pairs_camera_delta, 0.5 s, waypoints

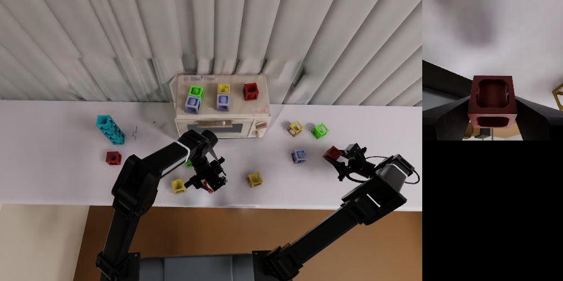R 489 61 950, -60 -37 71, -72 63 -29, 45. L 0 168 901, 30 72 63, 80 -55 24, 44. Camera 960, 0 -41 -91

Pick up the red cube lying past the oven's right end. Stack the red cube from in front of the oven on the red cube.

R: position x=-122 y=-2 z=-31 rotation rx=+0.6 ry=-4.4 rz=-1.4 grip=-20 | L: position x=-90 y=-33 z=-7 rotation rx=+0.1 ry=-13.7 rz=-28.2 grip=-20
